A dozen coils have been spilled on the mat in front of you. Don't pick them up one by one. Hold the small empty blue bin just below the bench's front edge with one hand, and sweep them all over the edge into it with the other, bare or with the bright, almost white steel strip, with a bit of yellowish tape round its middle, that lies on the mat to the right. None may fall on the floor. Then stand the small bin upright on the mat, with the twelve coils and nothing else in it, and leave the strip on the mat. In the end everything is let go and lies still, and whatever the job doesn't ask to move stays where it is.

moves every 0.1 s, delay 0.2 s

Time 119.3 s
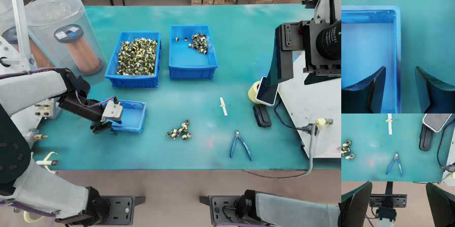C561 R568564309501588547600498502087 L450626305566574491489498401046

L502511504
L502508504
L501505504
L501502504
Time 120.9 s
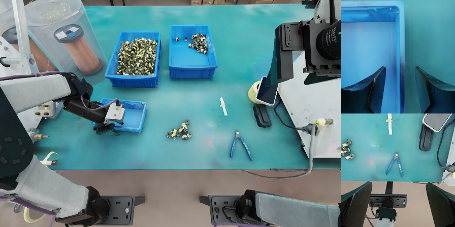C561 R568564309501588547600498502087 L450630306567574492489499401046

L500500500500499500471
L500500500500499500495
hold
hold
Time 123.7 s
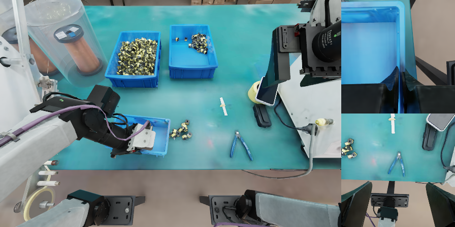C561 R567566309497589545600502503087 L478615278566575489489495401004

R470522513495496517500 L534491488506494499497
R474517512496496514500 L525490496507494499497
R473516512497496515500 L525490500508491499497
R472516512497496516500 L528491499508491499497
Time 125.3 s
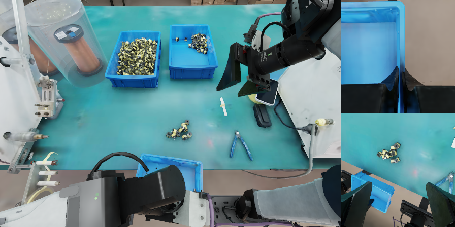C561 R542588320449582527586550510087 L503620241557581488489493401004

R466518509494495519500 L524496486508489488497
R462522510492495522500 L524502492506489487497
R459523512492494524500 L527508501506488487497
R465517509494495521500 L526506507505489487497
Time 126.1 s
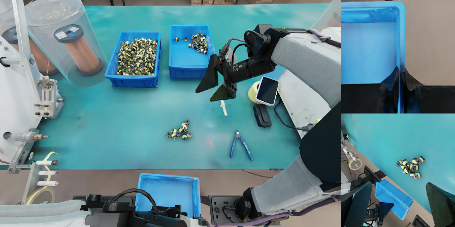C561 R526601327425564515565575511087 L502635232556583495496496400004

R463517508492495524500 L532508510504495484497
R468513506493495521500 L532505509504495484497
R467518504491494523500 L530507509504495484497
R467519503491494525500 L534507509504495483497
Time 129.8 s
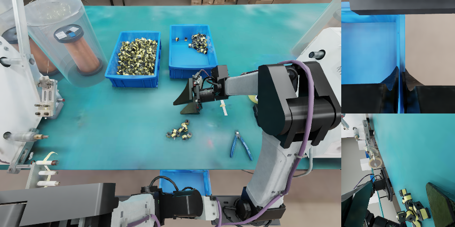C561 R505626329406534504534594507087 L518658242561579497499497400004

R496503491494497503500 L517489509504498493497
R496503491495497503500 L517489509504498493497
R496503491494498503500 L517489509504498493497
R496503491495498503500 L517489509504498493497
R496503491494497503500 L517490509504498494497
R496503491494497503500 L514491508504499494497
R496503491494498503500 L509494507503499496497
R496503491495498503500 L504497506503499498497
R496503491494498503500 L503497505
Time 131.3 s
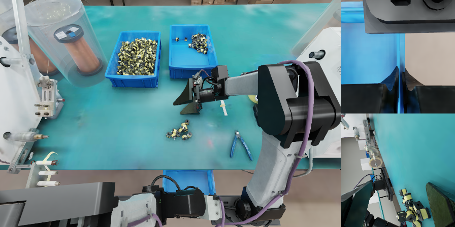C561 R505626327405532503532594506086 L522656243565576499499499400004

R496492465 L503498504
R496493468 L503498504
R497494467 L503498504
R497494470 L503498504
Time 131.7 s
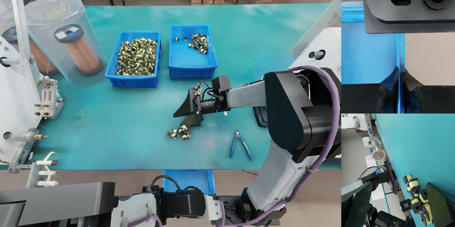C561 R505626314405532501532595502086 L522656243565576499499499400004

R496494469 L503498504
R496494467 L503498503
R497494471 L502498502
R497495469 L501498501
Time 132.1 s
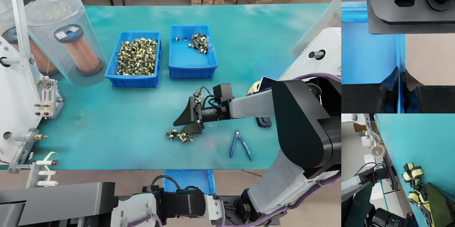C561 R505626305405532501532595503086 L522656244565576500500500400004

R497496467 L501499501
R498496471
R497496469
R497496467
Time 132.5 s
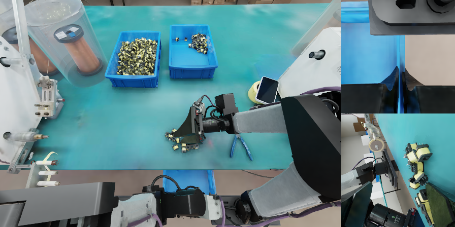C561 R505626294405532501532595503086 L522655244565576500500500400004

R497496471
R497497469
R498497468
R498497473
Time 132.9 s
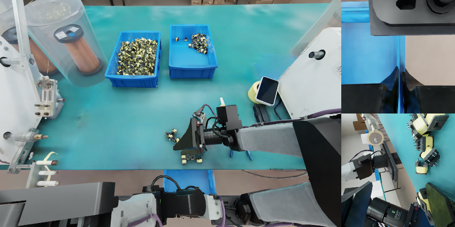C561 R505626284405532501532595503086 L522655244565576501500501400004

R498497470
R498498468
R499498472
R498479486
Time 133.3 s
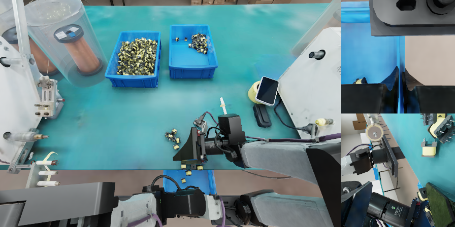C561 R505626272405532501532595504086 L522655244565576501500501400004

R498460501
R494458515
R491467525495499500500
R491485523490499499500
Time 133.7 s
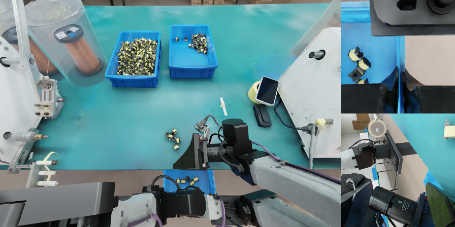C561 R504616272405530504530595512086 L522655244565576501500501400004

R490496525490499498500
R489497528493499499500
R487497536496499499500
R486497539
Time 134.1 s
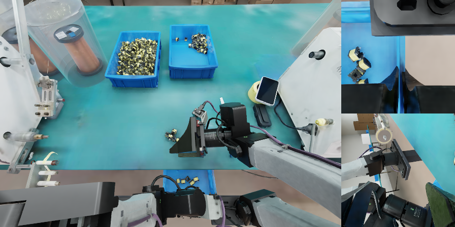C561 R502613280405531502531595507086 L522655244565576501500501400004

R485498541
R485498540
R485498541
R485498542
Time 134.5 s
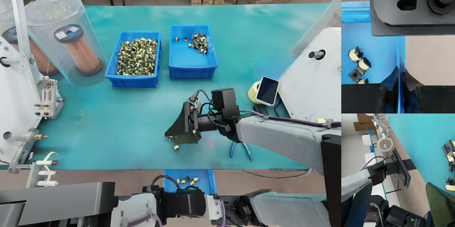C561 R497613295405532501532595504086 L522655244565576501500501400004

R484498541
R484499541
R484500539
R485501538496500500500
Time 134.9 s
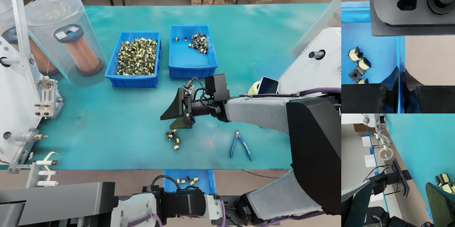C561 R494613308405531502531595506086 L522655244565576501500501400004

R486502534495500500500
R488503528494499499500
R489503523494499499500
R491503518494499499500
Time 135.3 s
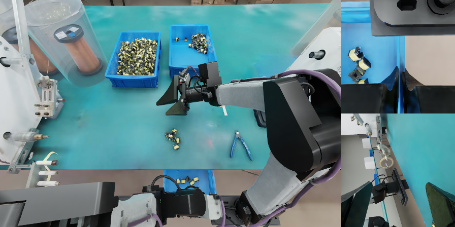C561 R490612322405530503530595508086 L522655244565576501500501400004

R492505512494499499500
R493506508494499499500
R493506506494499499500
R493505506494499499500
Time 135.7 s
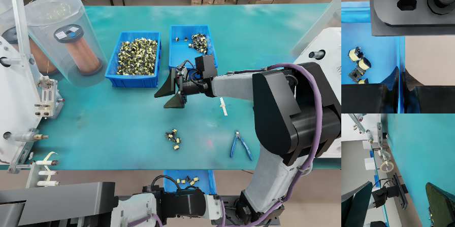C561 R488612329405530503530595508086 L522655244565576501500501400004

R493504506495499499500
R494504506495499499500
R494504506495499499500
R494505505495499499500
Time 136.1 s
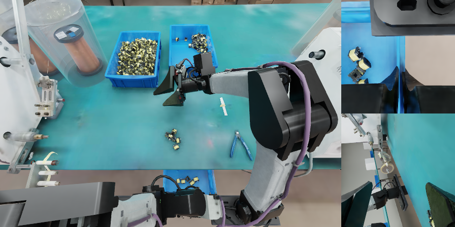C561 R487612332405530503530595508086 L522655244565576501500501400004

R495506502495499499500
R496506499495499499500
R496506498495499499500
R496505498495499499500
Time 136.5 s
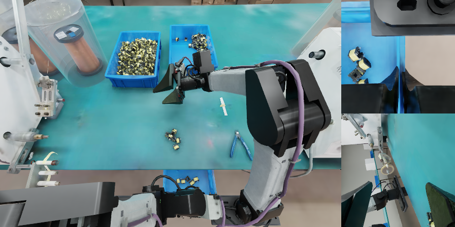C561 R486612334405530503530595507086 L522655244565576501500501400004

R497505498495499499500
R497503498496499499500
R498502499497499500500
R498503498
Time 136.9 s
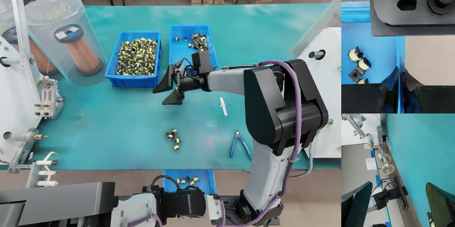C561 R486612334405531502531595505086 L522655244565576501500501400004

R498503498
R498503498
R498503498
R498503498
R498503498
R498503498
R498503498
R498502498
R498501499
hold
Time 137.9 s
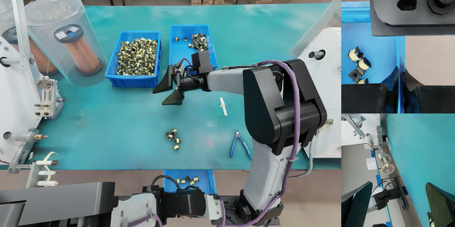C561 R486613334405531502531595505086 L522655244565576501500501400004

hold
hold
hold
hold
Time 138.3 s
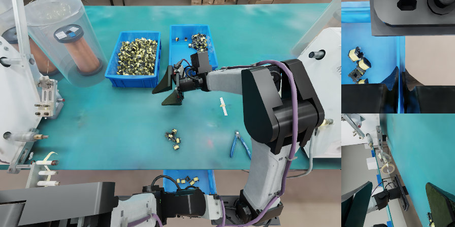C561 R485613334405531501531595503086 L522655244566576501500501400004

R500500487 L490500500
R501500475 L480499500
R502511464 L469500500
R501512463503500501500 L464500499
R500500478509501502500 L473500498
R499504488511501503500 L477499498
R499511493512502503500 L478499498
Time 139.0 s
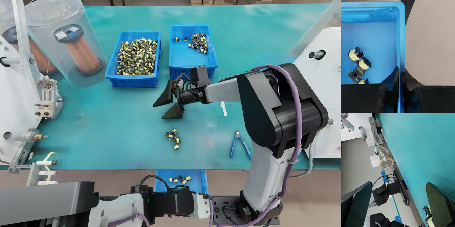C561 R486622321406533496534594494086 L513655245565576502502501400004

R500508496511502502500 L482500498
R500501488509502501500 L488501496
R500497477506502500500 L495501495
R500494464504502499500 L496501495
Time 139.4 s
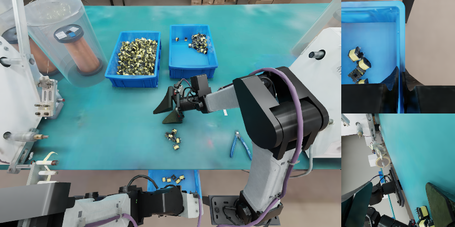C561 R486626318405531498531595500086 L508655246566575503503502400004

R500492457504502499500 L496501495
R500493458504502499500 L496501495
R501494460505503499500 L496501495
R501494462506504500500 L496501495
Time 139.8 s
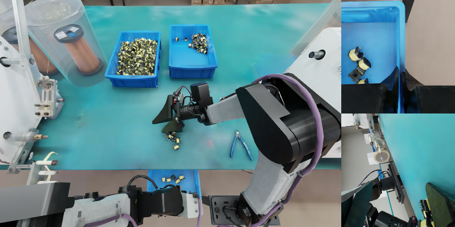C561 R486626304405531496531595500086 L508655246566575503502502400004

R500494461506504500500 L496501495
R500495462506504501500 L497501496
R500495463506504501500 L499501497
R500495463506504501500 L500500497
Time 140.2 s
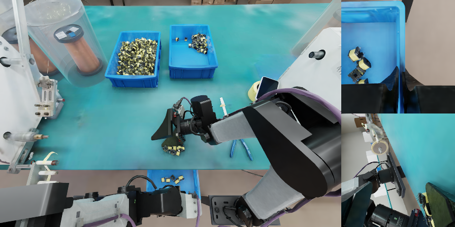C561 R486626289405532496532595500086 L507655245565576503502502400004

R501496463505505500500 L500500498
R501496463505505500500 L499501498
R501497463506505501500 L499501498
R501482480506506501500 L499501498
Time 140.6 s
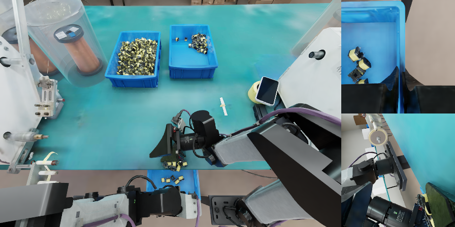C561 R486626274405532495532595500086 L507655245566575502501502400004

R501466496506506501500 L499501498
R501459509506507501500 L499501498
R503465521504506500500 L499501498
R506477531500505498500 L499501498
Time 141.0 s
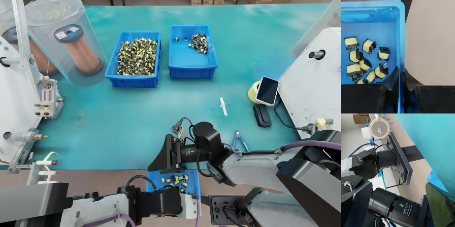C561 R485617268404529497529596506086 L507655245566575502501502400004

R508484535498504497500 L499501498
R509485537
R509488535
R510491537
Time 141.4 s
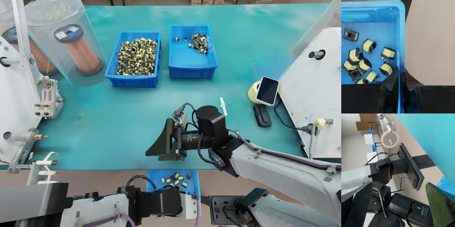C561 R485610278405530501530595503086 L507655245566575502501502400004

R509494523
R508492523502498500500
R508491526502497500500
R509488538503498501500
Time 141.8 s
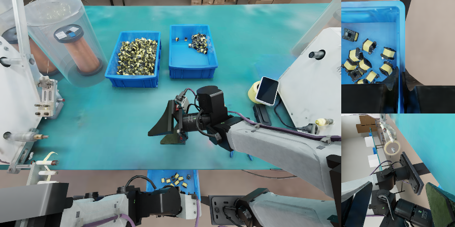C561 R487607290405532501532595501086 L507655244566575501501501400004

R508490527504499501500
R509492521503499501500
R508493518
R508492525
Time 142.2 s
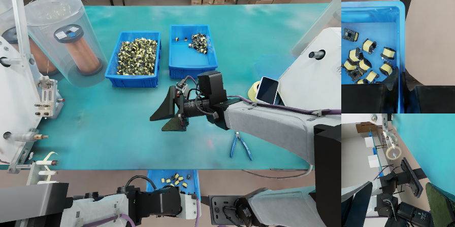C561 R487604301405532501532595502086 L507655244566575501501501400004

R508491524
R507493517
R506495510
R506496508
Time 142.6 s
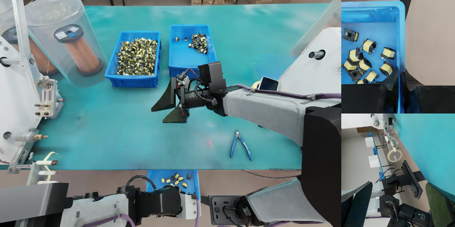C561 R488602308405532501532595502086 L507655244566575501501501400004

R507496508
R507495510
R507495510
R506495510
